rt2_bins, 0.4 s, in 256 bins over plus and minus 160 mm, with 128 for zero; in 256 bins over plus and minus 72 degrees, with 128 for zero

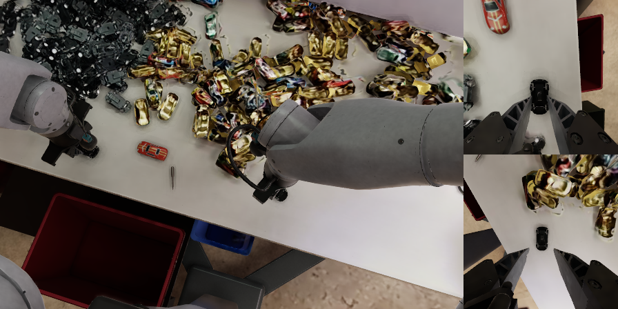R 318 -50 76, 0 0 -100, 92 -40 0, 41. L 289 384 21, 1 0 -100, -99 16 -1, 25. Camera 117 -14 842, 29 8 -95, 28 -96 0

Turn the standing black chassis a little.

0 128 128 128 128 128 128 119 128 128 125 128 128 128 120
